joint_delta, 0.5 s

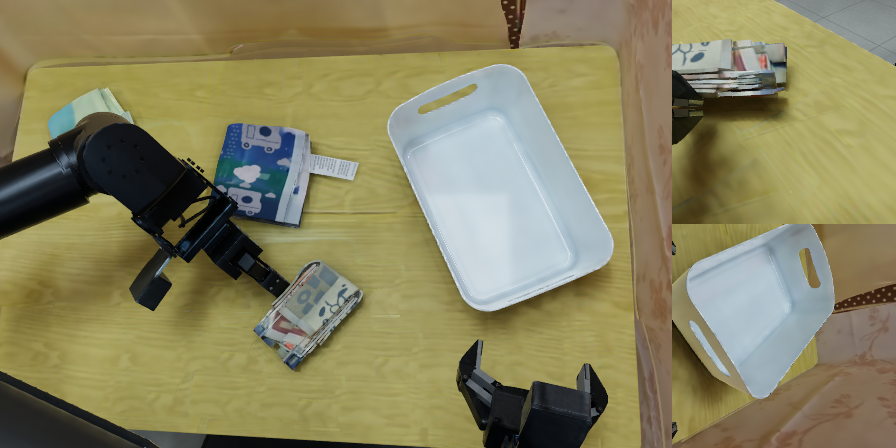R joints 56 -9 -3 -143 -5 30 4, 261 -226 170, 81 13 -57, 15 -99 -1, 107. L joints -16 43 -47 -92 -93 -67 -3, 229 112 42, -22 -60 -77, 26 72 -64, 2. Camera 202 -126 871, 16 22 -96, 37 -92 -15

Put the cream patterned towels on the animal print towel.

L510534552416666462227501
